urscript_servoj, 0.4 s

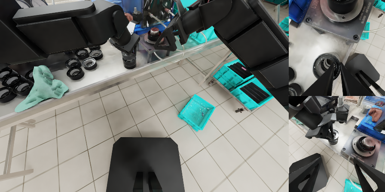R joints -63 34 53 -107 -74 3 67, 567 -37 151, 32 67 -67, 91 -42 0, 85. L joints 80 -34 -84 108 80 37 -67, 588 77 79, 36 -26 -90, -59 -80 -1, 16. Torso joints 100. Base. Camera 219 27 343, 49 -1 -87, 1 -100 2
servoj([-1.0949, 0.6020, 0.9312, -1.8644, -1.2962, 0.0581, 1.1668]) # right
rq_move(39) # right
servoj([1.3941, -0.5973, -1.4744, 1.8920, 1.3885, 0.6477, -1.1728]) # left
rq_move(214) # left
set_torso([0.100])
set_base([0.000, 0.000, 0.0000])

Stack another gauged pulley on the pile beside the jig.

rq_move(37) # right
servoj([1.3828, -0.5973, -1.4751, 1.8895, 1.3879, 0.6477, -1.1719]) # left
rq_move(252) # left
set_base([0.000, 0.000, 0.0004])
